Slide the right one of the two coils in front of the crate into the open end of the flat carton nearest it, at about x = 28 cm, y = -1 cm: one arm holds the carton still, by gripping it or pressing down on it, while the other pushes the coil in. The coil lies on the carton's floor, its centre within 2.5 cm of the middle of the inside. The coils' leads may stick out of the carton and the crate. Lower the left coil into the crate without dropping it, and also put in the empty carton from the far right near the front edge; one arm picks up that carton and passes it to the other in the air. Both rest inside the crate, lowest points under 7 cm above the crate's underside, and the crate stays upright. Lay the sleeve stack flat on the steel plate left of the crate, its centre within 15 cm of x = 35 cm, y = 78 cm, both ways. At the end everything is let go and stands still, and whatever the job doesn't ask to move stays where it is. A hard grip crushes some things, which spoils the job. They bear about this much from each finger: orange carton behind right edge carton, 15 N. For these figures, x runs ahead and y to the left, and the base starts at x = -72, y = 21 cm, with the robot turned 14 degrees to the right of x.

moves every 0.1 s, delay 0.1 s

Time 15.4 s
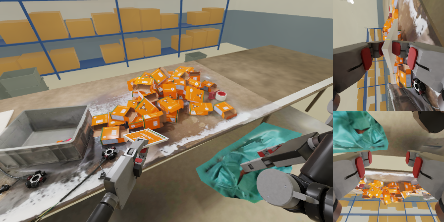C539 R600652344479591536414500449106e581596286 L475635356526518595495598483013e412627212 E500539

hold
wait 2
L482499489501495500500
L465499478502490500500
L462501475501490500500
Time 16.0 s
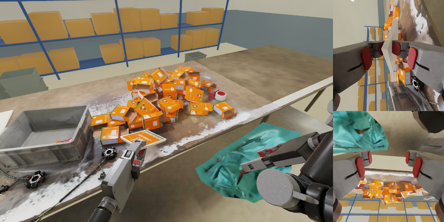C539 R600652344479591536414500449106e581596286 L467635352519516597496599484013e410626208 E500539

L462501475501490501500
L461501475501490501500
L461501474501490500500
L461501475501490500500
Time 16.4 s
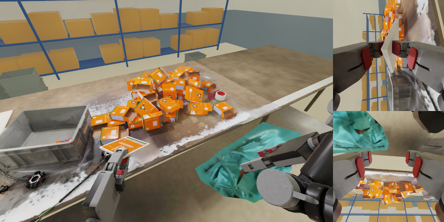C539 R600652344479591536414500449106e581596286 L449634341503514599499599486013e405622198 E500539

L462501475501490500500e495487478
L461500475501490500500e498486478
L460501475501489501500
L461501475501489501500
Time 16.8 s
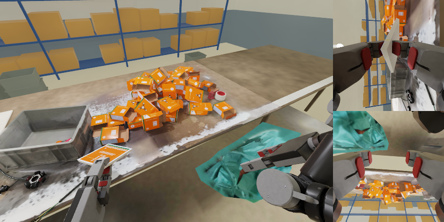C539 R600652344479591536414500449106e581596286 L432634330487512598501599488013e402617189 E500539

L461501475501490500500
L461501475501490500500
L461501476501490500500
L460500476501490500500
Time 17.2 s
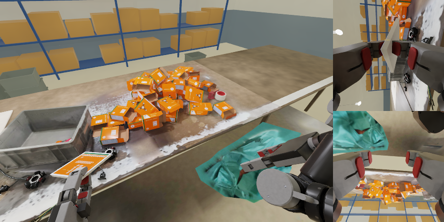C539 R600652344479591536414500449106e581596286 L417634320473511596503599490013e400614185 E500539

L461500475501489501500
L478501486500494500500
L496501497
hold
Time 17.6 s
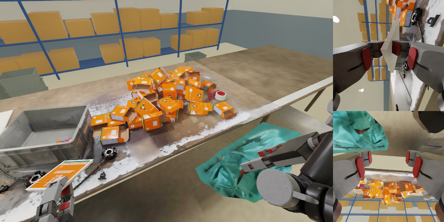C539 R600652344479591536414500449106e581596286 L404634312462510592504600491013e399611181 E500539

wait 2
Re501500500
R499498502e501500500
R498497504500502500500e501499501
R496495507e501500501
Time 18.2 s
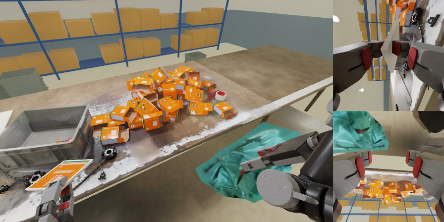C539 R600651345479591537413500451106e581596286 L404634312462510592504600491013e399611181 E500539

R494494508500502501500e502499501
R494493510500503501500e502499502
R492492511500504501500e502499501
R490491511500504501500e501500501
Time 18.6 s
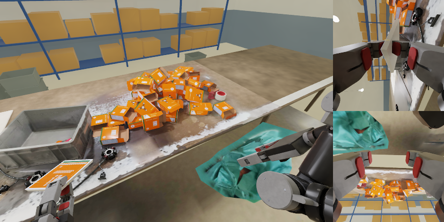C539 R596648349479590538411498455106e581596286 L404634312462510592504600491013e399611181 E500539

R488490512500504501500e502499502
R486490512500504501500e502500502
R484491511499505501500e502500502
R482491511499505501500e502499502
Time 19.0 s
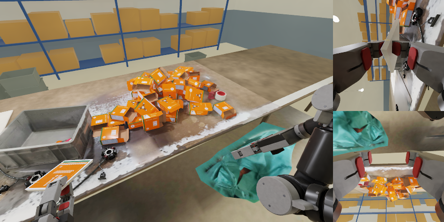C539 R590644354481590538407496462106e582596287 L404634312462510592504600491013e399611181 E500539

R480491510499505501500e501499502
R478492508498506502500e501499502
R477494506498506502500e501499502
R476495504498506501500e501500502
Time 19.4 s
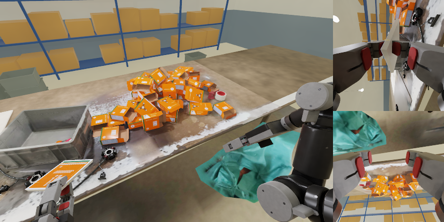C539 R581640358482591538404492472106e583595288 L404634312462510592504600491013e399611181 E500539

R475497502498506501500e501499502
R474498500497506501500e500499502
R474500497497507501500e500498503
R475502495497507500500e500499502
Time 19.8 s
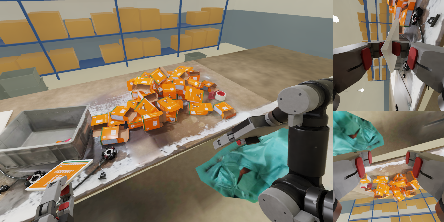C539 R569639358484592536402490483106e583595289 L404634312462510592504600491013e399611181 E500539

R475504493496507500500e500498502
R476505491496507500500e499498502
R478507490497507499500e499499501
R480508488497508499500e499500501
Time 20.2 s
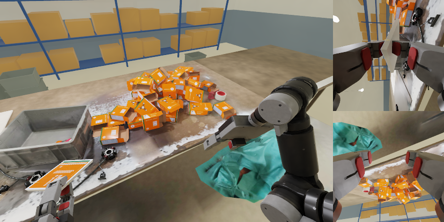C539 R559641355488594533401489495106e582594290 L404634312462510592504600491013e399611181 E500539

R481510486496508499500e499499501
R483511485497507498500e498499501
R486511484497508498500e498500501
R488512484497508498500e498499501
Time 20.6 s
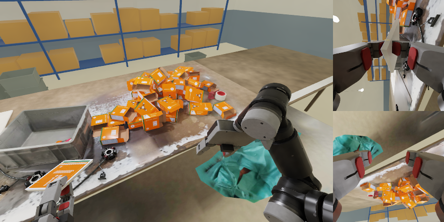C539 R551645348494595529401491509106e582594290 L404634312462510592504600491013e399611181 E500539

R490512484498507497500e498499501
R492512484498507497500e498500500
R494512485498507498500e498500500
R495512486498507498500e499500500
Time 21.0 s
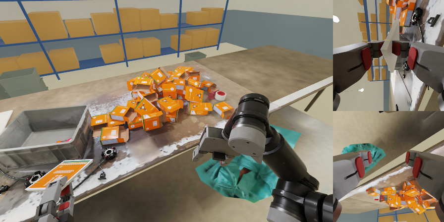C539 R547651342500596526402495521106e581594290 L404634312462510592504600491013e399611181 E500539

R497511487499506497500e498499500
R498509488499505497500e498500500
R499508489499504498500e499500500
R499507491500504498500e499501500
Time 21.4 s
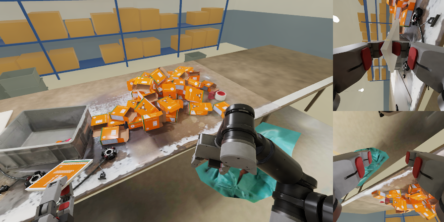C539 R546655336506597524405499530106e580594290 L404634312462510592504600491013e399611181 E500539

R500506493500503498500e499500500
R500504495500502499500e500500500
R500502497e500500500
Re500500500
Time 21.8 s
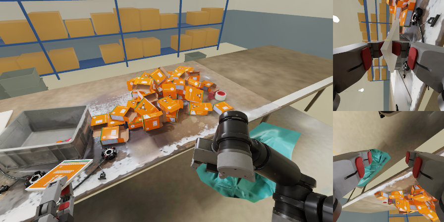C539 R546656334509597525406500533106e580594291 L404634312462510592504600491013e399611181 E500539

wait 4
B503504505
B506508510
B508513514
B509516516
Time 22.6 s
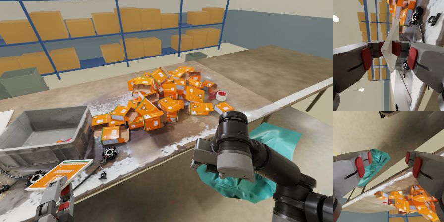C539 R545657335509597524405500533106e578594292 L403634312461510592504600491013e398611181 E500539

B509517517
B509517517
B509517517
B509517518
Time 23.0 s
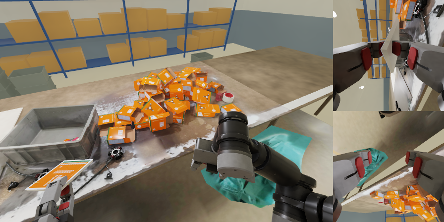C539 R549660334509597525405500532106e583597291 L407637311461510592504600491013e403614180 E500539

B509517518
B509517518
B509517518
B510516517
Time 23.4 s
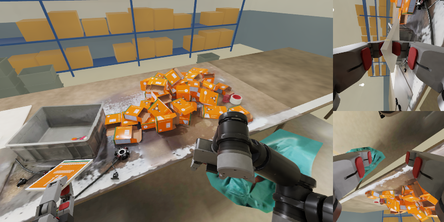C539 R544654337509597524405500533106e578592294 L403632315461510592504600491013e398608184 E500539

B510516517
B510516517
B509517518
B509517518
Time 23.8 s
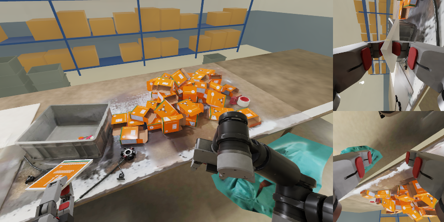C539 R546657334509597524406500533106e580595291 L404635312462510592504600491013e399611181 E500539

B509517518
B509517518
B509517517
B509517517
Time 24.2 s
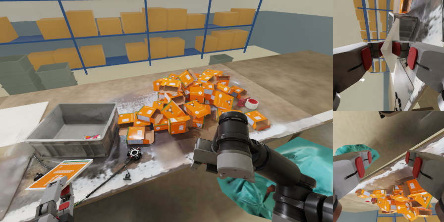C540 R543660330509597524406500533106e577597287 L401637309462510592504600491013e396614178 E500539

B510517517
B510517518
B510517518
B509517518
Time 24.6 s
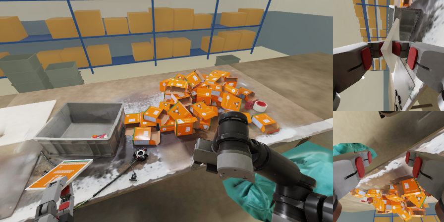C539 R544655334509597525405500532106e578593291 L402633310461510591504600491013e399610179 E500539

B509517518
B509517517
B509517517
B510517517
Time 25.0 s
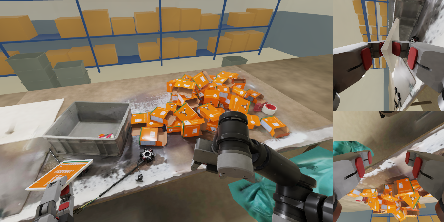C539 R544657336508597525405500532106e579594293 L403634312460510591504600491013e400611181 E500539

B510516518
B510516518
B509516518
B509517518
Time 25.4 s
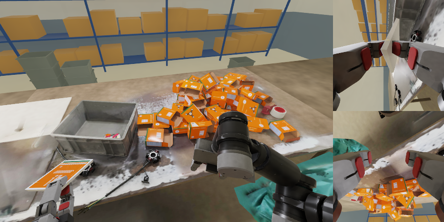C539 R542658334509597524405500533106e577595290 L401635311461510592504600491013e396612180 E500539

B509517518
B509517518
B510517517
B510517517
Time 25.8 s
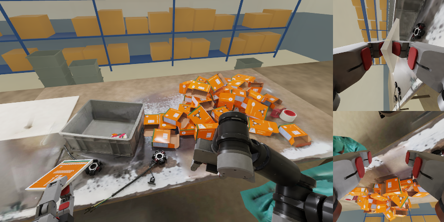C539 R546656336509597525405500532106e581594293 L405634313461510592504600491013e400610182 E500539

B510517517
B510517518
B509517518
B509517518
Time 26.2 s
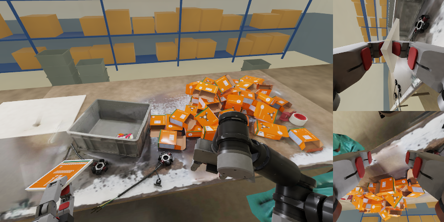C539 R545655333509597524405500533106e579593289 L403633310461510592504600491013e399609179 E500539

B509516517
B510516517
B510516518
B510517518
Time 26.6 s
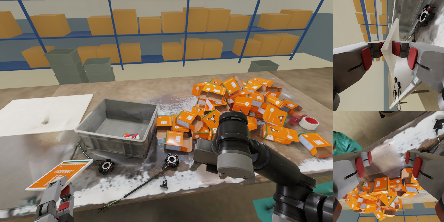C540 R548653332509597524405500533106e583591289 L407631310461510592504600491013e402607178 E500539

B510517518
B509517518
B509517517
B509517517
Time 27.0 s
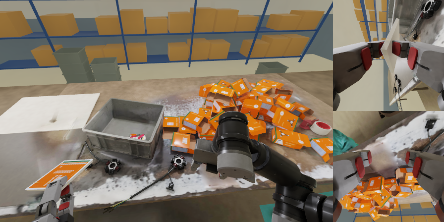C539 R545656334509597524405500533106e579593291 L403633312462510592504600491013e398610181 E500539

B510517517
B510517518
B510516518
B510516518
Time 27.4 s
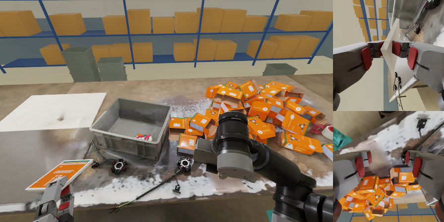C539 R541652340509597525405500532106e576589297 L400629316461510591504600491013e396606185 E500539

B510516518
B510517518
B510517517
B510517517
